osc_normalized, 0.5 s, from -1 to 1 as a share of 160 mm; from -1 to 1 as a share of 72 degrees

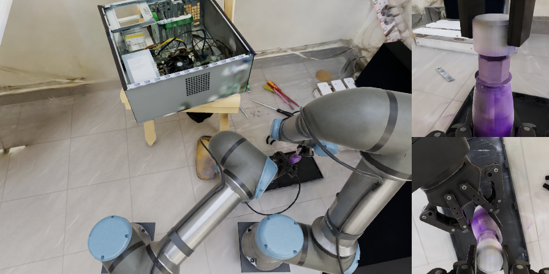R 400 -463 198, 0 0 -100, 100 -1 0, 30. L 399 -462 97, 48 -79 -38, -85 -52 0, 37. Camera -113 -17 1182, 51 -2 -86, -1 -100 2

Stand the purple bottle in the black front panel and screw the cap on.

[0.002, 0.000, -0.047, 0.000, 0.001, 0.010, 0.99, 0.000, 0.000, 0.000, 0.000, 0.000, 0.000, 1.00]
